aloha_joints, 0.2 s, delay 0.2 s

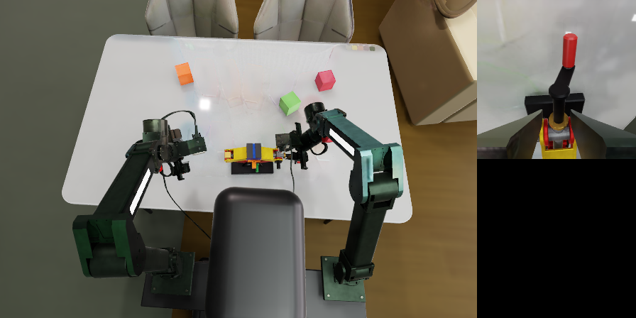R joints 11 127 87 -50 -25 -82, 384 -111 75, -9 43 -90, -100 -5 8, 31. L joints 5 91 56 -33 11 78, 352 248 152, 37 -18 -91, 91 27 32, 63. Camera 46 49 949, 34 2 -94, 3 -100 -1
[0.090, 1.588, 0.981, -0.571, 0.185, 1.364, 0.65, 0.193, 2.219, 1.522, -0.869, -0.431, -1.424, 0.32]

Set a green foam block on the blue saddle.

[0.090, 1.588, 0.981, -0.571, 0.185, 1.364, 0.65, 0.179, 2.207, 1.552, -0.925, -0.422, -1.438, 0.33]
